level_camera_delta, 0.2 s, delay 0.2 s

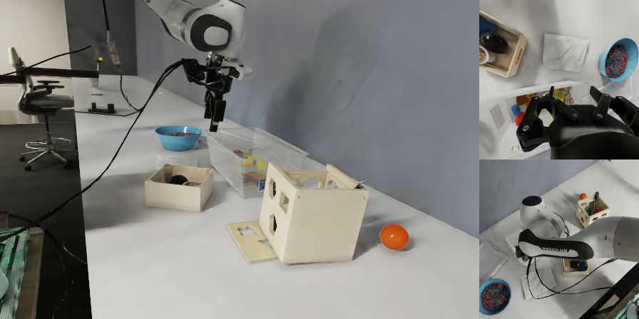R -78 214 979, -17 97 19, -27 -23 93, 87. Camera 356, 2 31 95, 100 -5 0

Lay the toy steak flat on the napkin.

R561499441487497501501
